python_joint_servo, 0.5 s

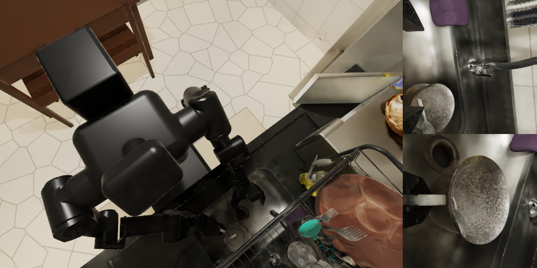R joints -16 -16 65 -79 -35 20 -25, 367 76 -43, 59 39 -71, 55 -84 0, 9. L joints 35 10 4 -137 6 44 -5, 361 235 128, 78 -10 -62, -15 -99 -2, 103. Camera 198 63 1181, -25 17 -95, 57 82 0
right.servo_j([-0.271, -0.271, 1.139, -1.386, -0.616, 0.347, -0.438])
right.gripper.move(0.009)
left.servo_j([0.606, 0.169, 0.070, -2.393, 0.097, 0.765, -0.090])
left.gripper.move(0.103)

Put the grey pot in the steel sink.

right.servo_j([-0.274, -0.259, 1.147, -1.329, -0.607, 0.301, -0.421])
right.gripper.move(0.000)
